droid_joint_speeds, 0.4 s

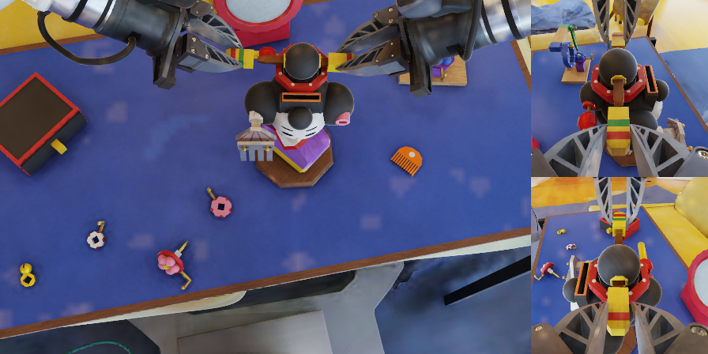R joints 14 -20 -31 -97 64 4 51, 425 -126 438, 14 80 -58, 98 -18 -1, 17. L joints -12 -51 32 -74 -71 -5 -63, 451 13 442, -15 -77 -62, -98 19 1, 17. Camera 78 31 1036, 34 -5 -94, -15 -99 0

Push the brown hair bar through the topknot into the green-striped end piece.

[0.00, 0.00, 0.00, 0.00, 0.00, 0.00, 0.00, 0.95, 0.00, -0.02, 0.00, -0.04, -0.01, 0.02, 0.04, 1.00]
